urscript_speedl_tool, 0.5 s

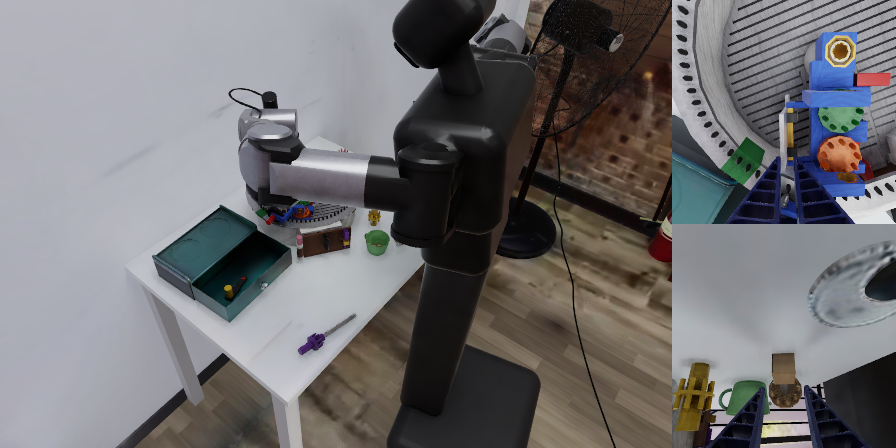R 222 1000 1094, -21 78 -59, 95 1 -33, 34. L -144 904 1039, 2 96 27, 100 0 -6, 13. Camera 1044, 0 70 72, 100 -1 0

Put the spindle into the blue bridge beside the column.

speedl(in_tool([-0.002, 0.002, 0.044, -0.01, 0.01, 0.01]), a=5) # right
rq_move(172) # right
speedl(in_tool([0.000, 0.000, 0.000, 0.00, 0.00, 0.00]), a=5) # left
rq_move(226) # left
